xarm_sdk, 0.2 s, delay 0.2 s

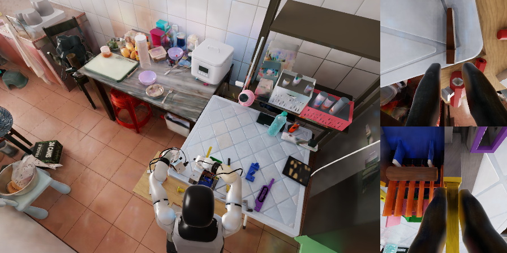R 333 -19 98, 19 -8 -98, 40 92 1, 12. L 351 157 67, 1 9 -100, -71 71 5, 23. Camera -139 36 1199, 57 3 -82, 8 -100 2
right.set_servo_cartesian([332.5, -19.3, 98.4, 179.6, 12.0, 156.1])
right.set_gripper_position(123)
left.set_servo_cartesian([351.3, 157.1, 67.1, 177.0, 4.0, -135.2])
left.set_gripper_position(233)

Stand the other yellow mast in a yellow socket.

right.set_servo_cartesian([325.3, -15.6, 105.7, 180.0, 11.9, 156.7])
right.set_gripper_position(326)
left.set_servo_cartesian([352.5, 159.8, 43.8, 177.1, 4.4, -135.6])
left.set_gripper_position(210)
